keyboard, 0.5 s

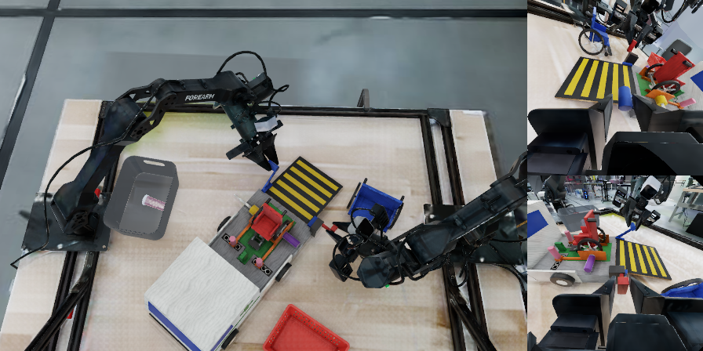R 155 923 293, -67 50 55, 63 1 77, 21. L 11 935 469, 53 45 -71, -57 -43 -70, 27. Camera 1013, -1 91 42, 100 1 0

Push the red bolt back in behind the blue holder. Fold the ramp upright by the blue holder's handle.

R> r1 s1 x21 L> f1 x11
